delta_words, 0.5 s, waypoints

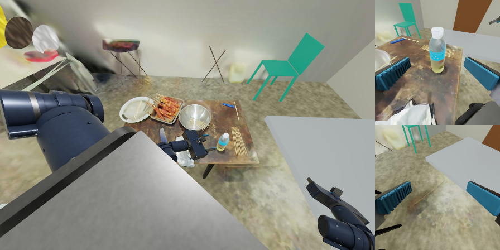R 680 683 86, 49 65 58, 76 1 -65, 92. L 141 653 324, 84 43 33, 36 -1 -93, 90. Base. Head 41 56. Camera 821, 0 83 56, 100 0 0

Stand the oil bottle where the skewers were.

done
